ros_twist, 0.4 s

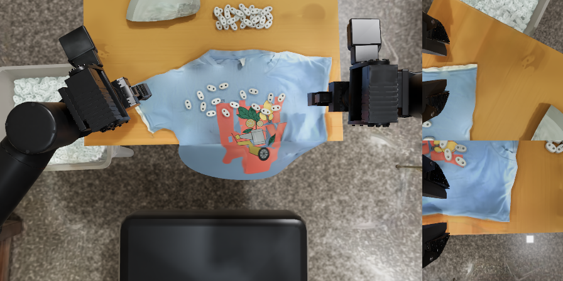R 428 -250 66, 12 1 -99, 0 -100 -1, 35. L 426 181 66, 12 1 -99, 45 -89 4, 35. Camera 307 -5 907, 4 1 -100, -1 -100 -1

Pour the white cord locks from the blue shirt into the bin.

right_twist: {linear: {x: 0.008, y: 0.003, z: -0.027}, angular: {x: 0.02, y: 0.15, z: -0.02}}
right_gripper: {position: 0.034}
left_twist: {linear: {x: 0.010, y: -0.007, z: -0.024}, angular: {x: -0.01, y: 0.14, z: 0.10}}
left_gripper: {position: 0.034}
